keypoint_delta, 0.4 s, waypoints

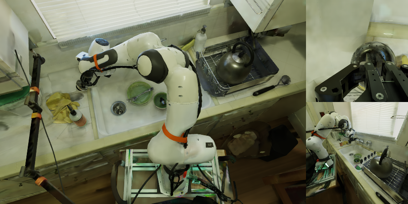R -422 1013 626, -50 84 -19, 36 0 -93, 14. Camera 1075, 0 89 45, 100 0 0

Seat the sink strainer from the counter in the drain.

R484460462550524504526519528
